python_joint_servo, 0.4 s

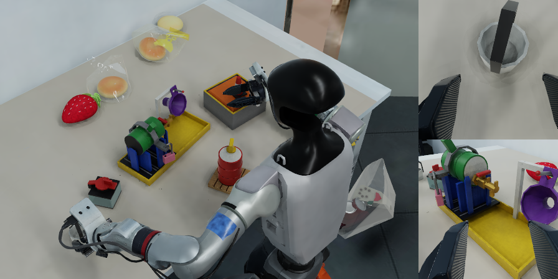R joints -28 -41 -1 6 37 15 61, 347 -115 139, 47 88 -7, 88 -47 -1, 43. L joints 15 81 11 9 -77 30 -9, 278 404 61, 73 5 -69, 6 -100 0, 59. Camera -424 649 1089, 52 -47 -72, -67 -74 0
right.servo_j([-0.484, -0.723, -0.013, 0.101, 0.638, 0.267, 1.065])
right.gripper.move(0.043)
left.servo_j([0.256, 1.419, 0.196, 0.150, -1.352, 0.527, -0.164])
left.gripper.move(0.059)

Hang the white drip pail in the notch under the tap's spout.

right.servo_j([-0.484, -0.724, -0.013, 0.107, 0.638, 0.265, 1.067])
right.gripper.move(0.044)
left.servo_j([0.172, 1.397, 0.109, 0.165, -1.308, 0.514, -0.133])
left.gripper.move(0.060)
